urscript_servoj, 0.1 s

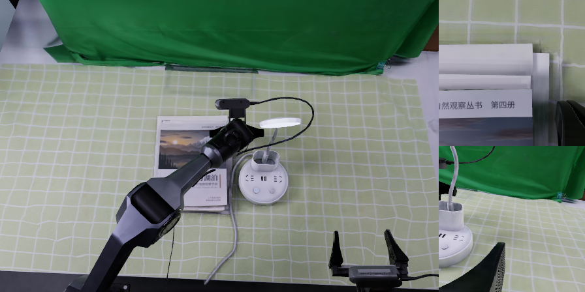R joints 3 0 0 2 13 -10, 185 -287 173, 98 5 -17, 8 -98 16, 100. L joints -39 139 -117 20 53 -52, 476 -5 29, 43 -1 -90, 8 -100 5, 0. Camera 54 17 949, 38 2 -93, 8 -100 1
servoj([0.0540, 0.0072, 0.0033, 0.0298, 0.2343, -0.1766]) # right
rq_move(0) # right
servoj([-0.6775, 2.4314, -2.0401, 0.3426, 0.9295, -0.9140]) # left
rq_move(255) # left

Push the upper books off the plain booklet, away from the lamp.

servoj([-0.6825, 2.4427, -2.0278, 0.3702, 0.9418, -0.9347]) # left
